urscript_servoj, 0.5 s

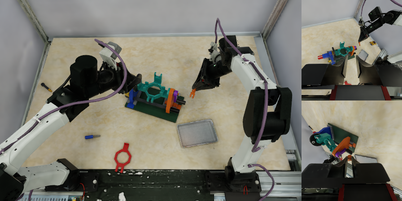R joints 5 101 81 -52 -30 20, 351 -183 135, 21 54 -82, -13 -81 -57, 13. L joints -34 66 60 -11 14 -17, 290 48 292, 63 -72 -29, -63 -69 36, 29. Camera -167 -35 953, 49 4 -87, 1 -100 -4
servoj([0.0795, 1.7707, 1.4177, -0.9034, -0.5286, 0.3508]) # right
rq_move(217) # right
servoj([-0.5969, 1.1602, 1.0415, -0.1889, 0.2394, -0.3046]) # left
rq_move(170) # left

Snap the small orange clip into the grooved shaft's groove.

servoj([0.1281, 1.4531, 1.1057, -0.3327, -0.8990, -0.2241]) # right
rq_move(255) # right
rq_move(168) # left
